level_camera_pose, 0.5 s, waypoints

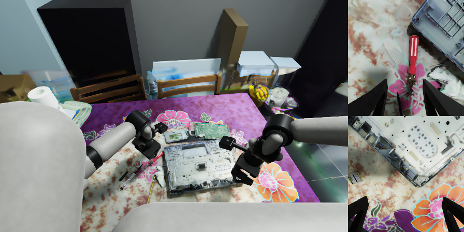R 236 566 283, -8 99 7, 59 0 81, 89. L -100 637 395, 11 99 13, 76 0 -65, 42. Base. Camera 695, 0 72 69, 100 0 0
R559641321492599507559500581089 L475659349511599513576500435042 B500500500

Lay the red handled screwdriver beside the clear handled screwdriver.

L479660350513598514575500434042
